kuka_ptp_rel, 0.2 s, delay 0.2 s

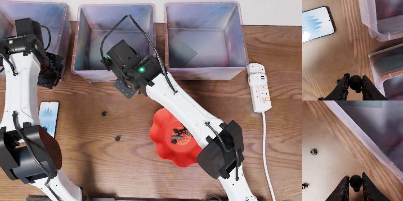R joints 44 131 128 -62 1 -8, 399 120 172, 32 26 -91, 77 -64 9, 14. L joints 13 112 105 -71 2 -61, 404 353 182, 18 5 -98, 95 -27 17, 14. Camera 57 45 914, 35 0 -94, 2 -100 1

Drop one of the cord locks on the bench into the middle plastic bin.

R: PTP_REL {A1 -1.28, A2 0.43, A3 0.48, A4 2.42, A5 -0.08, A6 -0.87}
R: GRIP(0.0)
L: PTP_REL {A1 -1.77, A2 1.36, A3 1.89, A4 0.48, A5 -0.14, A6 0.27}
L: GRIP(0.0)
